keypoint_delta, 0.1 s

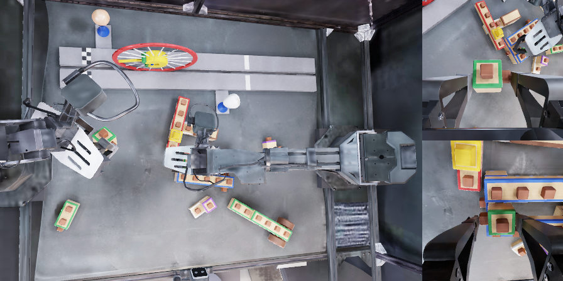R 156 795 -4, -2 100 0, 99 2 -11, 42. L -38 622 40, 57 81 11, 68 -39 -62, 42. Camera 870, 27 96 7, 96 -27 0

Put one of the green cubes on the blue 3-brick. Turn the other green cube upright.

R501498500540501495457500505 L500500500471516526528484474
